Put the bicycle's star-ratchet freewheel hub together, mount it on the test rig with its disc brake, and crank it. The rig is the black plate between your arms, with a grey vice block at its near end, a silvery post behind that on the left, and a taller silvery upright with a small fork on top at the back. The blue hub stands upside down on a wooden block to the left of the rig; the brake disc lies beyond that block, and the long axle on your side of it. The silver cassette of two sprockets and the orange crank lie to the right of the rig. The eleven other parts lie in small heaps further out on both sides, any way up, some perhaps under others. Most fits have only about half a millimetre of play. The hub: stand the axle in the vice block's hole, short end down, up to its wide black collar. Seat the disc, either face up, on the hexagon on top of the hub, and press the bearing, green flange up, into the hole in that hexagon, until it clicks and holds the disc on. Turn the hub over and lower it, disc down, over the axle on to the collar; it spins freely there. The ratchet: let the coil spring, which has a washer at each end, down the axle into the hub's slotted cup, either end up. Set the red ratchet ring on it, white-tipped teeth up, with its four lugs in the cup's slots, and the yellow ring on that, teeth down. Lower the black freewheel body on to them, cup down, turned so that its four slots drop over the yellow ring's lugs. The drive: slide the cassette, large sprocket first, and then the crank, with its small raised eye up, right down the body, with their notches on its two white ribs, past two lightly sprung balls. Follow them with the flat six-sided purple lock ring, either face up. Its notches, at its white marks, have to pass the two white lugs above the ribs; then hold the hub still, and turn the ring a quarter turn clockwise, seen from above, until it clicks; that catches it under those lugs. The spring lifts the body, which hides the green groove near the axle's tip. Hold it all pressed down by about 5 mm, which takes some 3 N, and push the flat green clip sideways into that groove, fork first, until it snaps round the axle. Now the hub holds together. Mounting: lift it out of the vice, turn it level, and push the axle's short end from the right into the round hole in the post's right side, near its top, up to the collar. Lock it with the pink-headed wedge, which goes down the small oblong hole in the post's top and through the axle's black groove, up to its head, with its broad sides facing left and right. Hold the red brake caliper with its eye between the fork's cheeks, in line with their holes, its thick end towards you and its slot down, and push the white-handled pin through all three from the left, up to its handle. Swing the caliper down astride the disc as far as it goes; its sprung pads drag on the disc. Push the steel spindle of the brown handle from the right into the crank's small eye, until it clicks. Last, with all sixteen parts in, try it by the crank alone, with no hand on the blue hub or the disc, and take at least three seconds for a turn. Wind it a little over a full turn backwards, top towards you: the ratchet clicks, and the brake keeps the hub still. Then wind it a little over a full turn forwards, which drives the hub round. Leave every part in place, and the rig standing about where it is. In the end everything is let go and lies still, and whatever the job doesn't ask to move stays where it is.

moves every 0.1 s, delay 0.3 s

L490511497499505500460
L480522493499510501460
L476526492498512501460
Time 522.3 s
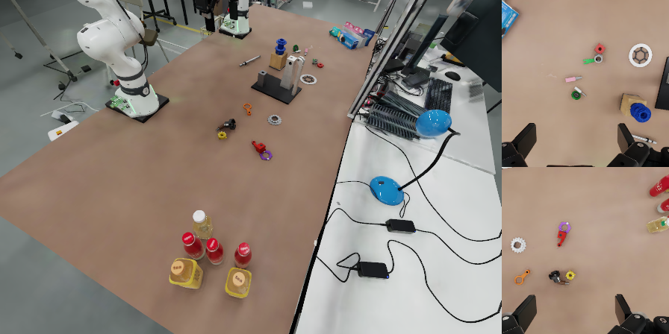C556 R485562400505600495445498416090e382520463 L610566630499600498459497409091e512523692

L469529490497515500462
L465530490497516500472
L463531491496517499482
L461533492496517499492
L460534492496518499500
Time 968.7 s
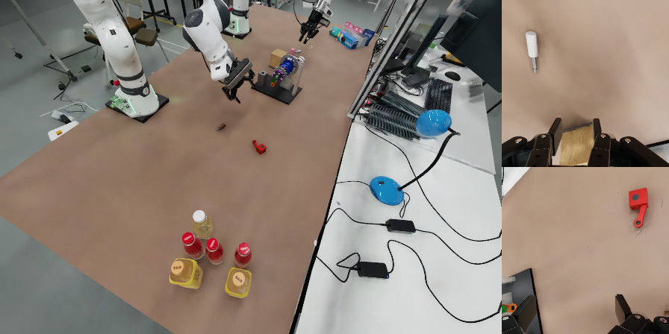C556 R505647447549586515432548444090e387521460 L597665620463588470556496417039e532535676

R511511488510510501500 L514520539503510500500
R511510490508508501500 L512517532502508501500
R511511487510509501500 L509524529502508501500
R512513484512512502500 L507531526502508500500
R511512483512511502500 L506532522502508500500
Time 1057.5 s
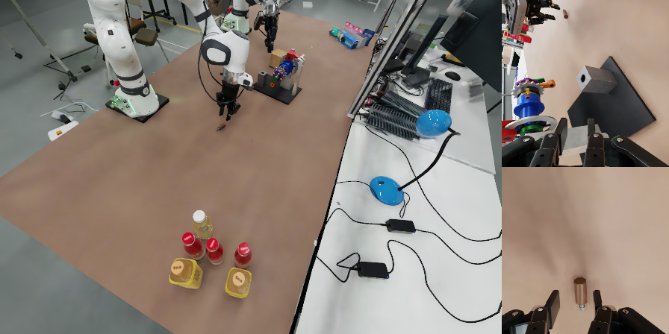C556 R478678444481596482574502433043e410528473 L538653559500557418476579556027e504526673

R500504497499503498500
R499504497499503499500
R498503497
R499501498
hold
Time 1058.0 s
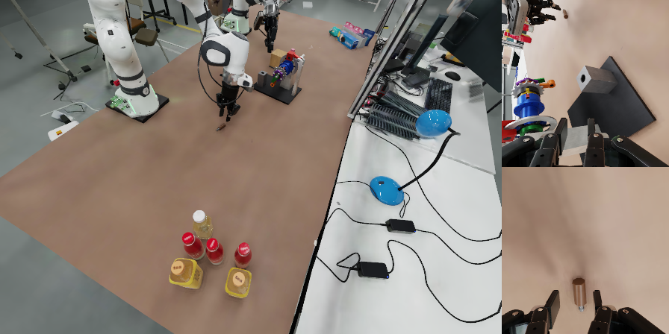C556 R478679444481597482572501431043e410528473 L538653559500557418476579556027e504526673

hold
hold
R500499502
hold
hold
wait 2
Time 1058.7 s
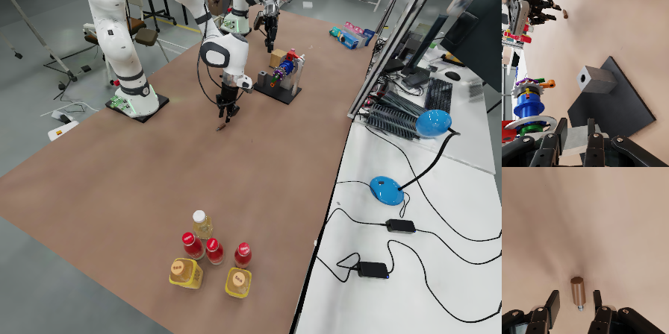C556 R478680443481596481571500430043e411529473 L538653559500557418476579556027e504526673

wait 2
R496507498500496500500
R493513496500493500500
R494513496500493500500
R494516494500494500500
R497517494500495500500
R498516494500496501500
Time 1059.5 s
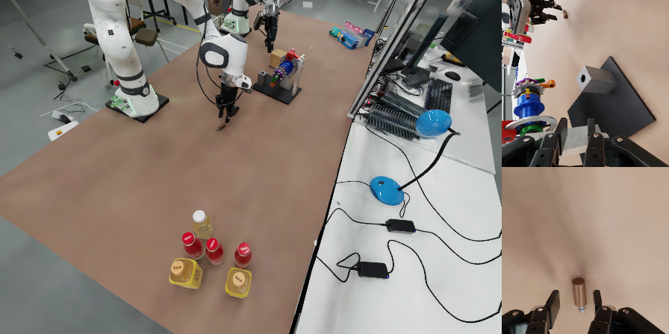C556 R477681443482597481572500431043e411529474 L538652559500557418476579556027e504526673

R499516494500496501500
R500515495501497501500
R500514495501497500500
R501512495501497500500
R501512496501497500500
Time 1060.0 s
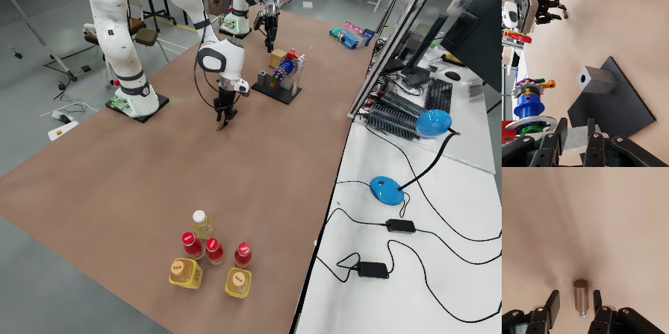C556 R475685442483596480574499433043e414530475 L538652559500557418476579556027e504526673

R500512497501497501500
R500510498501497501500
R501507498501497501500
R502505498
R502504498
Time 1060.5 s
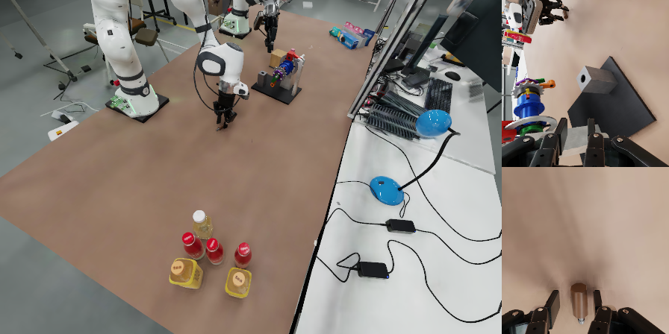C556 R474689441483596480574499433043e416532476 L538652559500557418476579556027e504526673

R503504498502498500460
R503504498502498500460
R502503498501498500461
R502502498500498500471
R502501499500499500481
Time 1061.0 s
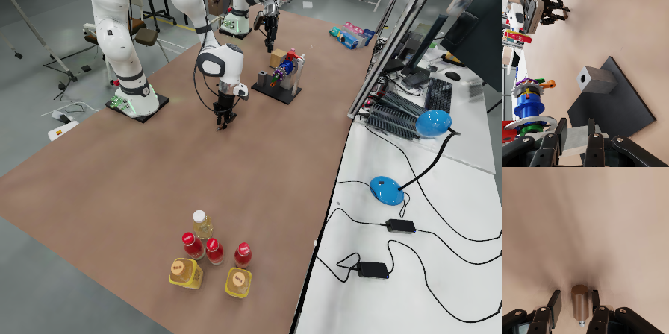C556 R474690441483596480575500433033e417532476 L538652559500557418476579556027e504526673

R502501500500500500481
R502501500500500500481
hold
hold
hold
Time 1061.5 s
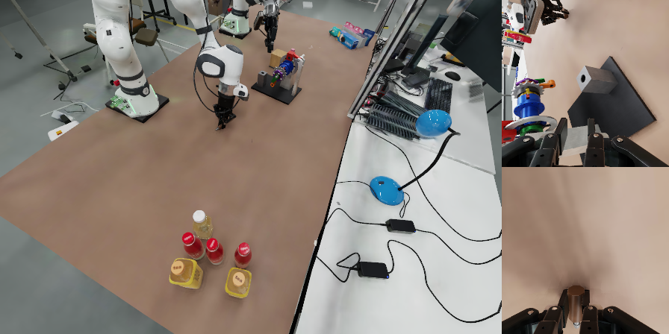C556 R474690441483597481576500435019e417532475 L538652559500557418476579556027e504526673

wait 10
R502487501500502500490
R503474501500504499490
R506469504499512497490
R505466507499520496490
R507468511499526495490
R507473514500528494490
R509478516500529495490
R509482518501530495490
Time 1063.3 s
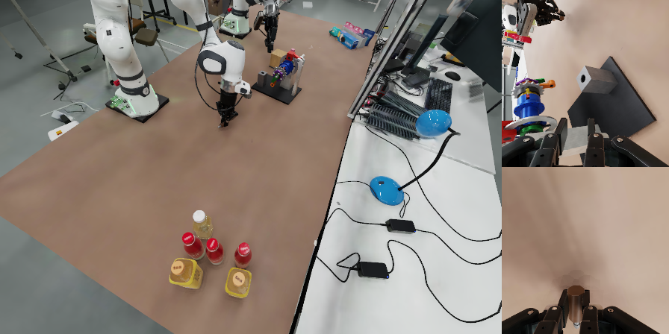C556 R478685441485597482568497427019e415531474 L538652559500557418476579556027e504526673

R511484518501531496490
R512486518501531496490
R512486518501531496490
R512487518501531497490
R512488519501531497490
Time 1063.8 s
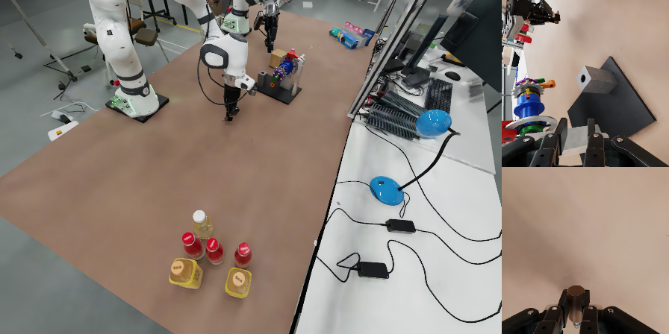C556 R484680445489599487539493408019e412529473 L538652559500557418476579556027e504526673

R513488518501531498490
R513489518502531498490
R514490518502531499490
R514491517502531499490
R514492517502531500490
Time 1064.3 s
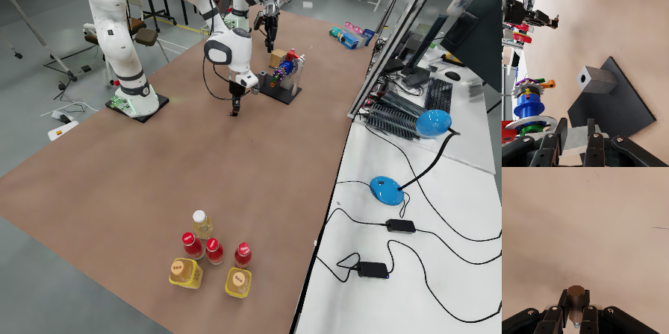C556 R491677451493600493503493400019e412529474 L538652559500557418476579556027e504526673

R514493517502531500490
R515493518502531500490
R515493518502530501490
R515493518503530501490
R515493518503531501490
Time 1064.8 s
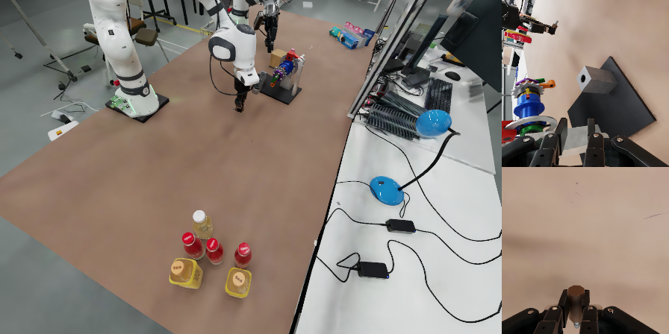C556 R498674456497600499467498406019e413530476 L538652559500557418476579556027e504526673

R515493517503531501490
R515493518504531502490
R515493518504531502490
R515493518504531503490
R515493518504530503490
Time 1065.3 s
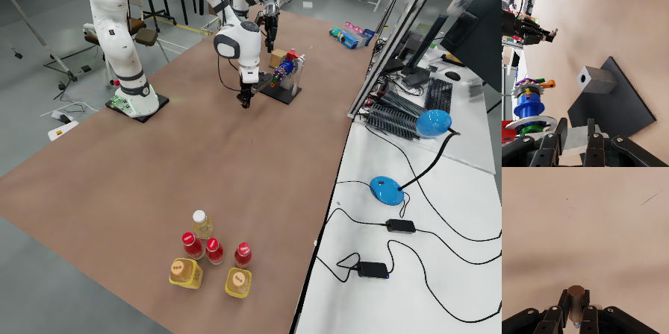C556 R505672461500600504435503424019e414531478 L538652559500557418476579556027e504526673

R515493518505530503490
R515492518505530503490
R515492518505530504490
R515492518505531504490
R515492518505531505490
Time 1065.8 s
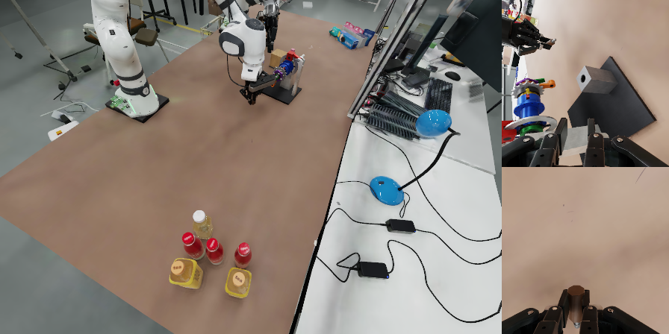C556 R512670466504600509413508452019e416532479 L538652559500557418476579556027e504526673

R515493518506530505490
R515493518506530505490
R515493517506530505490
R515493518506530506490
R515492518506530506490
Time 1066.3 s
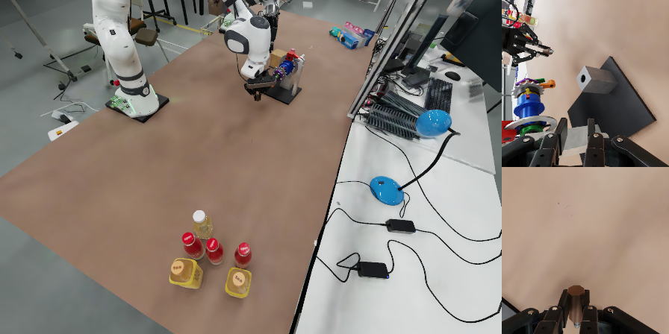C556 R519668472507599514401509487019e418534481 L538652559500557418476579556027e504526673

R514493518506528506490
R513493517506527506490
R511494516506525506490
R510494515505523506490
R508495515505521506490
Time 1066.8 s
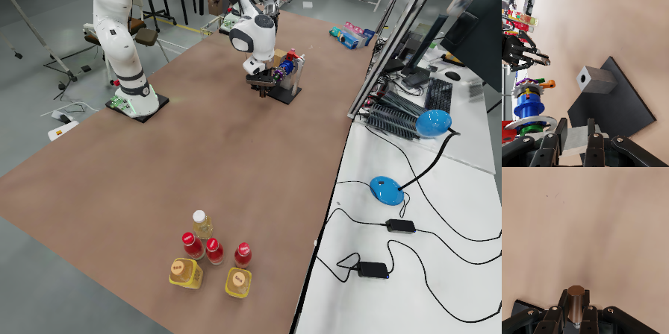C556 R526666477510598519403506522019e421536483 L538652559500557418476579556027e504526673

R506495515505519506490
R503496512504514506490
R501496511502509505490
R501497511501506504490
R501496512501504504490
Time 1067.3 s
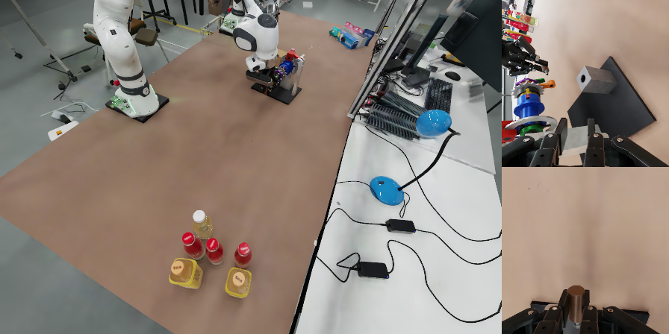C556 R531665481513597523411501546019e423538485 L538652559500557418476579556027e504526673

R502496513501503504490
R502496514501503503490
R501497511501503503490
R498497509501502503490
R497497507501502503490
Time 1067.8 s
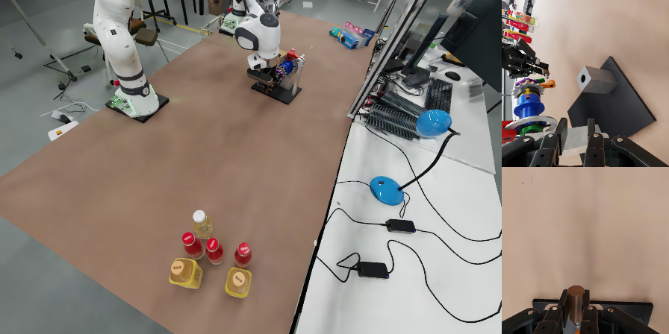C556 R532665484513596523413499550019e423539486 L538652559500557418476579556027e504526673

R496497506501502503490
R496496506501502503490
R496496506501502503490
R497496505500502503490
R498497503
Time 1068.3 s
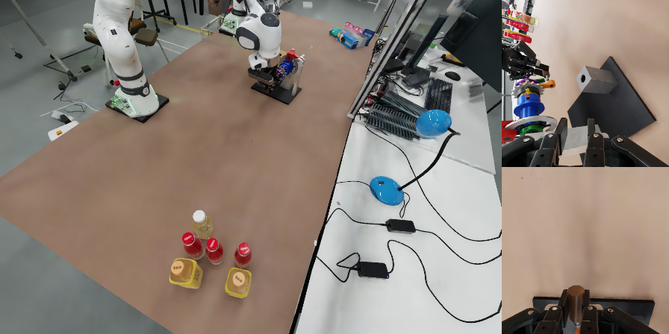C556 R533665485513596523413499550019e424539487 L538652559500557418476579556027e504526673

R498498500
R498500498
R499501497
R499501497
R499501498
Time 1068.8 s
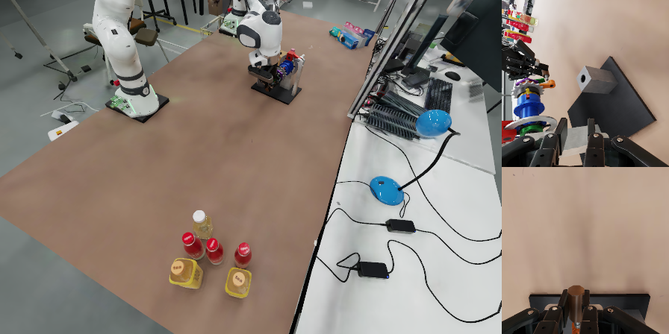C556 R533664487511596524414497552019e424539487 L538652559500557418476579556027e504526673

hold
hold
hold
hold
hold
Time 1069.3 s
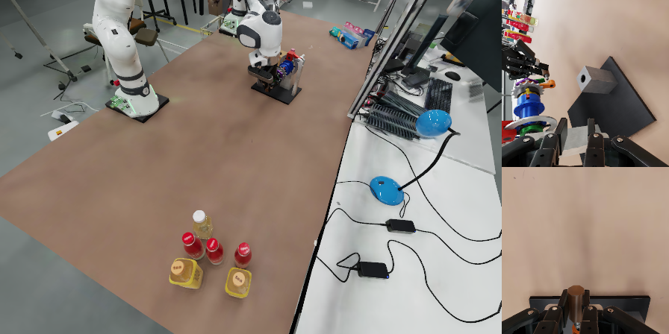C556 R532664486510597523414497552019e424539488 L538652559500557418476579556027e504526673

hold
R501501503
R501503505501501500490
R501505507501502500490
R502506508
R502505507
R503504505
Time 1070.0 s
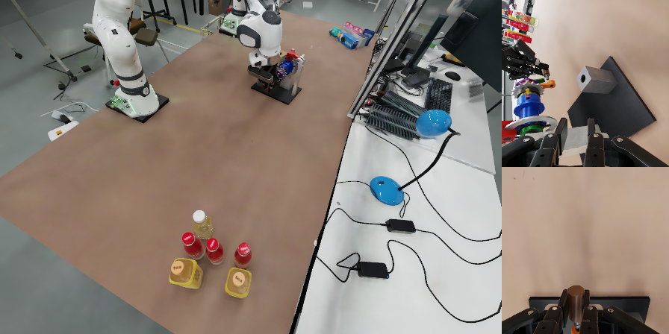C556 R532665487510597523414497552019e424539488 L538652559500557418476579556027e504526673

R504502503
R504501502
R504501502
R503501502
R503501502
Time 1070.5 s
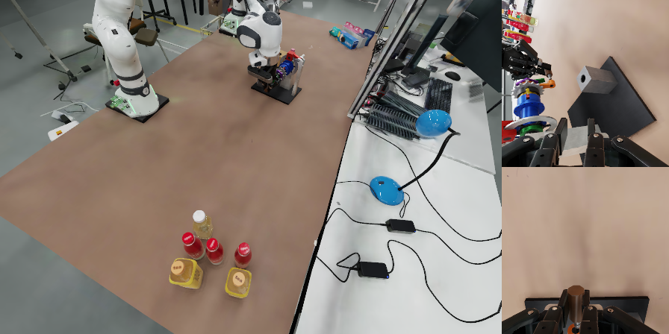C556 R532666488509597523415496552019e424540488 L538652559500557418476579556027e504526673

R503501502
R503501501
R503501500
R502500499
hold
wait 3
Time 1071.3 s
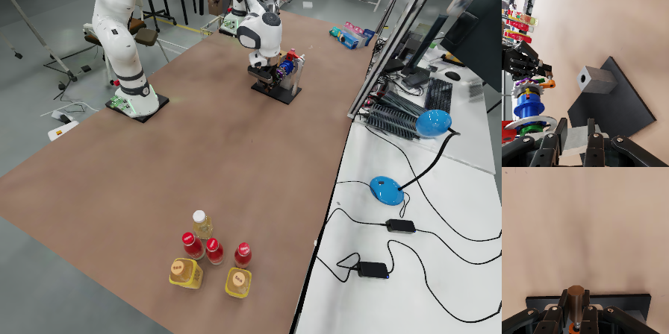C556 R533666489511597523415496553019e424540489 L538652559500557418476579556027e504526673

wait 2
R500500502
R501500504
R502500505
R503500506
R503500506
R504501506
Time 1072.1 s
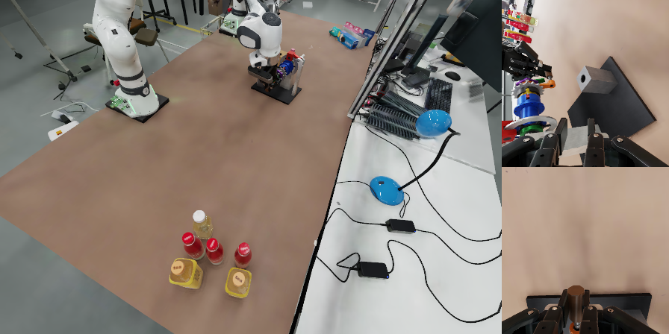C556 R533666489511597524415496553019e424540488 L538652559500557418476579556027e504526673

R505500508
R506500508
R505500507
R504500504
R503500503
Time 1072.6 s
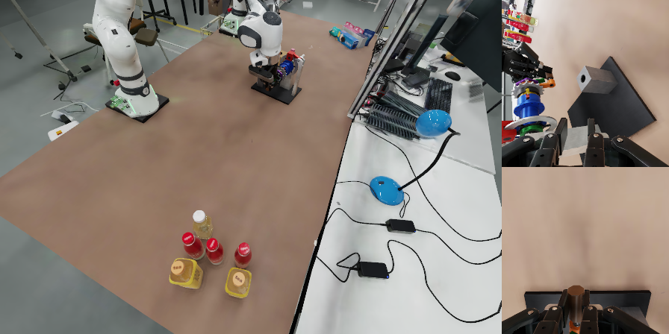C556 R534666491511596524415497552019e425541489 L538652559500557418476579556027e504526673

R502500502
R502500502
R502500502
R501499502
R501499502
R500499502
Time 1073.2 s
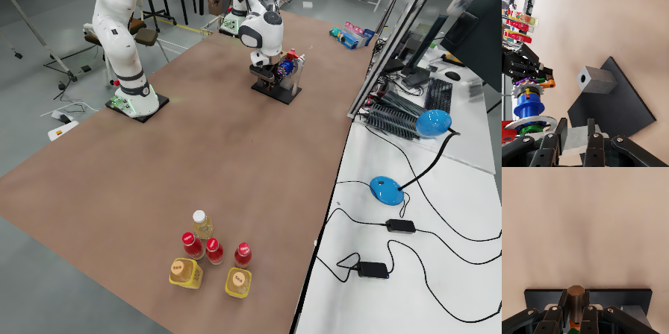C556 R535666492511596524415497552019e425541489 L538652559500557418476579556027e504526673

R499499502
R498499501
R498499501
R498499500
R498499499
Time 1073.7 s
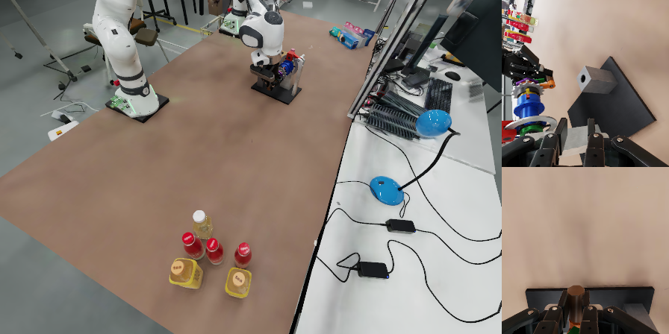C556 R536666492511597524415497553019e426542490 L538652559500557418476579556027e504526673

R498500499
R498500498
R498500498
R500499501
R502499504
R502499504
R504499505
R506499507
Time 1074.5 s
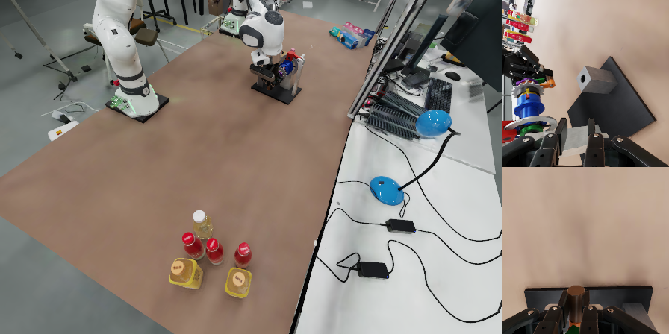C556 R535666493511596524415496553019e426542490 L538652559500557418476579556027e504526673

R506499507
R506499506
R506499506
R506499506
R505499507
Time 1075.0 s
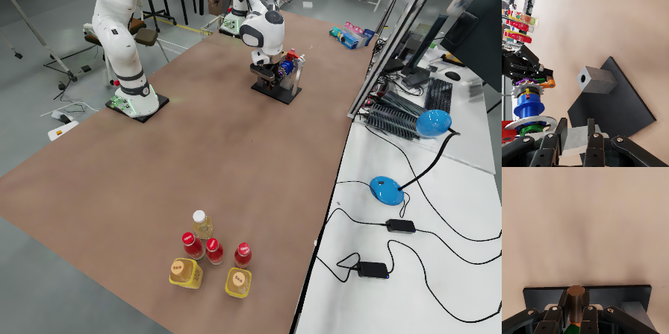C556 R535666493510596524415496553019e426542490 L538652559500557418476579556027e504526673

R505498507
R504498507
R504498507
R504498507
R504498507
R504498507
R504498507
R504498507
R504498507
R502498503
R501498500500500500490
R504499498
R507500496
R514501491
R520501487
R526498483
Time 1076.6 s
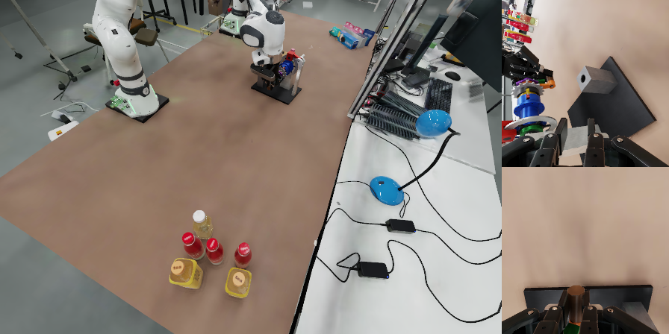C556 R536666493510597524416496553018e426542490 L538652559500557418476579556027e504526673

R531495481
R532489480
R532484480
R529478482
R526474484
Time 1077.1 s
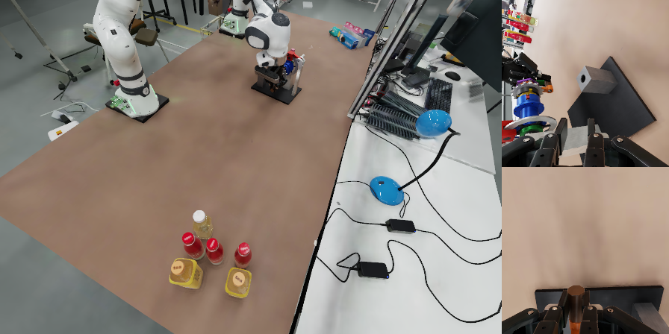C556 R541666489509597523416495554018e430546490 L538652559500557418476579556027e504526673

R520470487
R515468490
R509467494
R504467497
R498467500
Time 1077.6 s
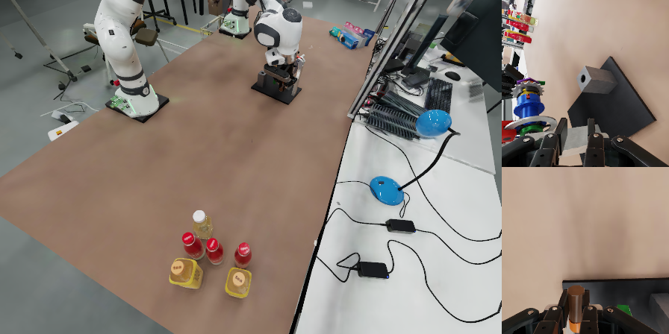C556 R551659483511597524416497554018e433549487 L538652559500557418476579556027e504526673

R494466502
R489465506
R485465508
R480468512
R476471514
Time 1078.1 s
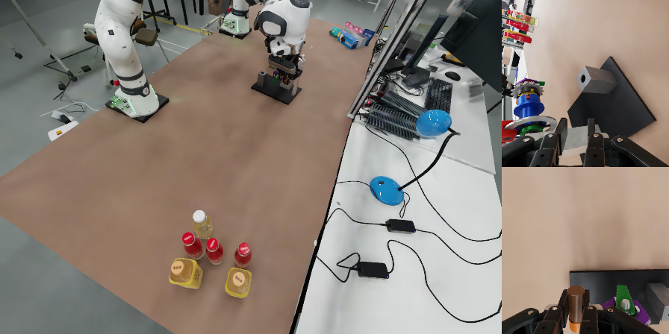C556 R553648482510597523415496553018e432547485 L538652559500557418476579556027e504526673

R471476517
R468480519
R465485521
R464490522
R464498523502501498490
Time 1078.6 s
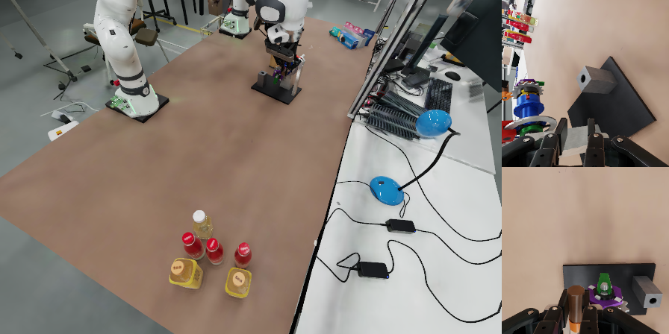C556 R548639485509597522415495553018e426541485 L538652559500557418476579556027e504526673

R464503523502500497490
R465510523502500497490
R465515523
R467522522
R470527520
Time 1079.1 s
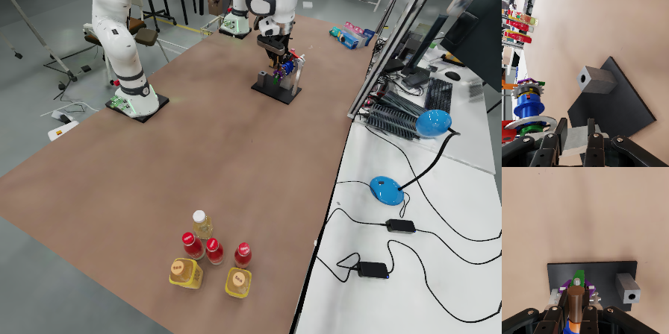C556 R539636491509597523416495554018e418535484 L538652559500557418476579556027e504526673

R476532516
R482534513
R489535508499500497490
R494536505500501497490
R500536501501501497490
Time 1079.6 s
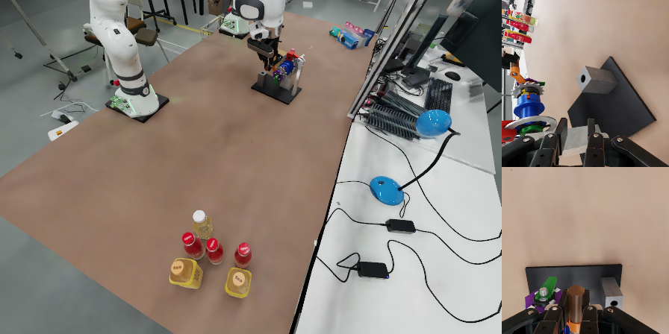C556 R529643497508597525416493553018e413531484 L538652559500557418476579556027e504526673

R505537498501500497490
R510536494501499496490
R515534491501499496490
R520530488500498497490
R524527486500498497490
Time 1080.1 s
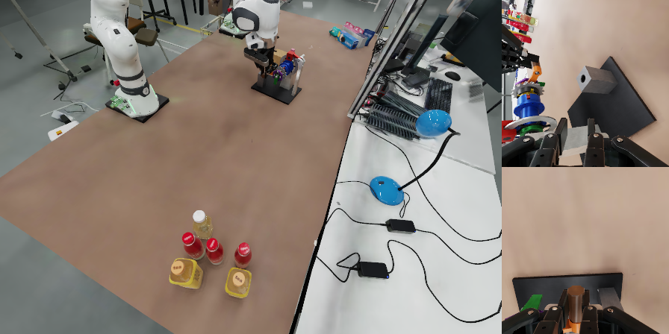C556 R527654499508597524417493555018e416534486 L538652559500557418476579556027e504526673

R528522484500498497490
R528518483501498497490
R526513485501498497490
R523508487501498498490
R520504489
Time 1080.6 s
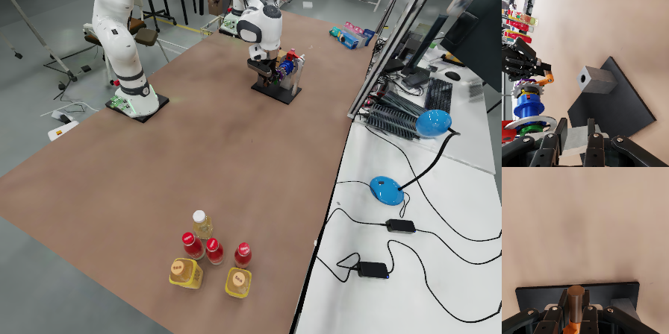C556 R532664495508597523417494555018e423539488 L538652559500557418476579556027e504526673

R517501491502498498490
R515500492502498498490
R512499494502498498490
R511499494502498498490
R511498494503498498490
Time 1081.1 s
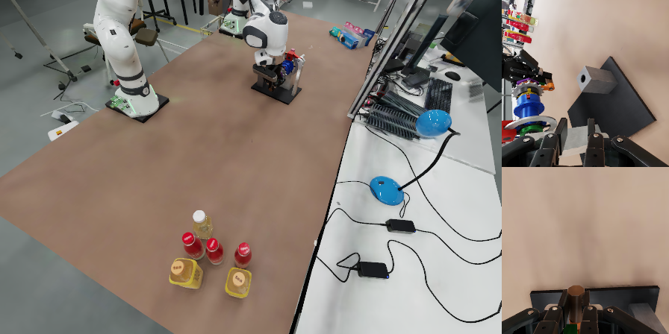C556 R538667491509597522417495555018e428544488 L538652559500557418476579556027e504526673

R511498495503498499490
R509498496503498499490
R507498497502498499490
R505498498502498498490
R504498499502498498490
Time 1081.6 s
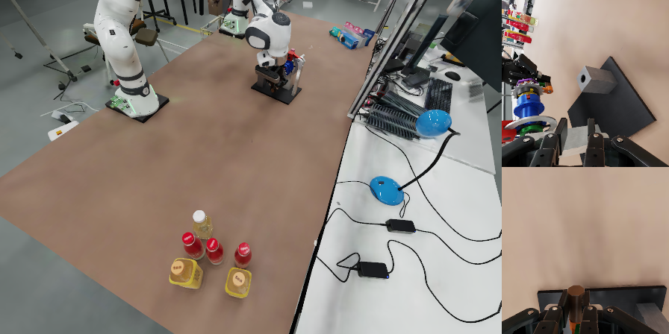C556 R541667489509597522417495555018e430545488 L538652559500557418476579556027e504526673

R503498499502498498490
R503498499502498498490
R503498499502499498490
R502498500
R502498500
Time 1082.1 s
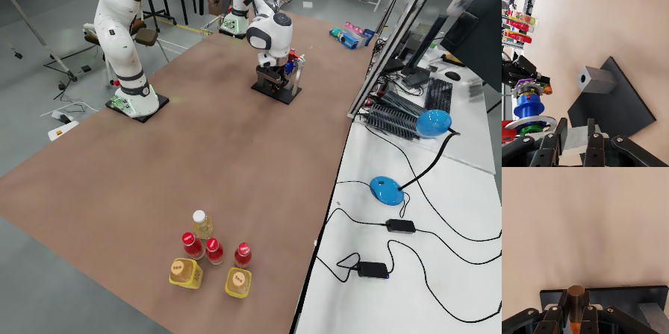C556 R542667489509597522416495554018e430546488 L538652559500557418476579556027e504526673

hold
hold
hold
hold
hold
